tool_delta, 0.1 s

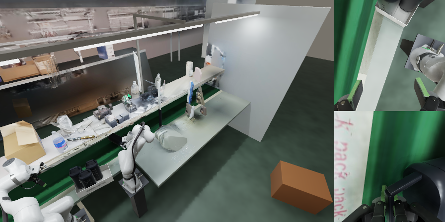R -518 1596 1359, -34 91 21, -78 -41 48, 13. L -995 1211 653, 7 99 13, 90 0 -44, 91. Camera 1635, 0 60 80, 100 0 0

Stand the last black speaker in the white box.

R505493476502499502487 L500500500500500500501
